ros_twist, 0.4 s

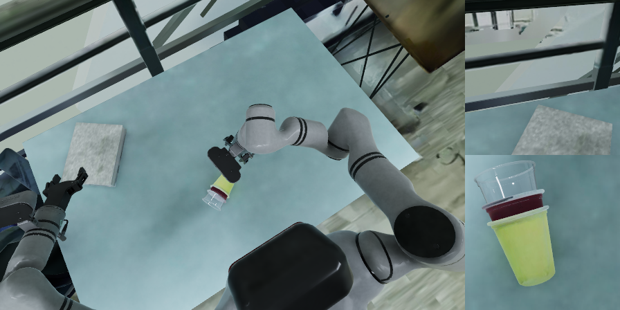R 360 -112 107, 20 5 -98, 96 19 20, 64. L 511 331 196, 77 -20 -60, -25 -97 1, 64. Camera 167 14 855, 24 -14 -96, -52 -86 0

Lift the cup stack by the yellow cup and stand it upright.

right_twist: {linear: {x: -0.038, y: 0.052, z: -0.025}, angular: {x: -0.32, y: 0.13, z: 0.28}}
right_gripper: {position: 0.064}
left_twist: {linear: {x: 0.000, y: 0.000, z: 0.000}, angular: {x: 0.00, y: 0.00, z: 0.00}}
left_gripper: {position: 0.064}
